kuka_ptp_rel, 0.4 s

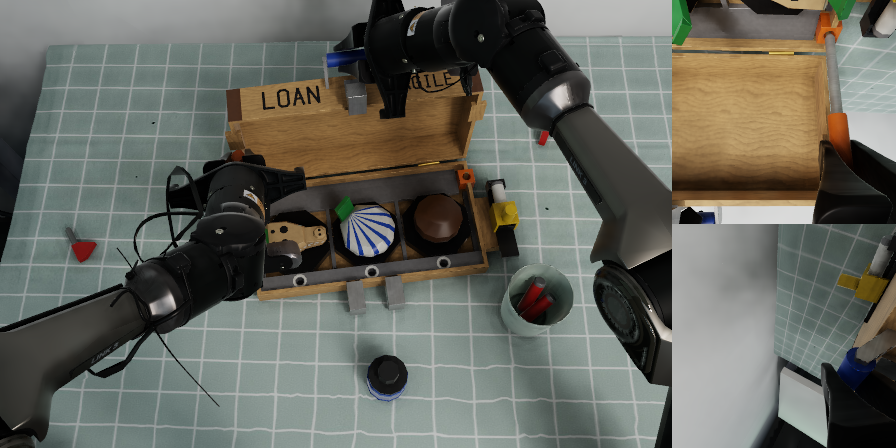R joints 28 117 -107 27 50 85, 468 2 202, 38 55 -75, -86 -10 -51, 16. L joints -44 94 -53 69 38 75, 370 130 139, 75 10 -65, -13 99 1, 14. Camera 3 0 849, 38 3 -93, 0 -100 -3

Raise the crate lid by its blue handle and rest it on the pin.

R: GRIP(0.0)
L: PTP_REL {A1 0.03, A2 0.98, A3 1.45, A4 2.74, A5 -0.84, A6 -3.53}
L: GRIP(0.0)
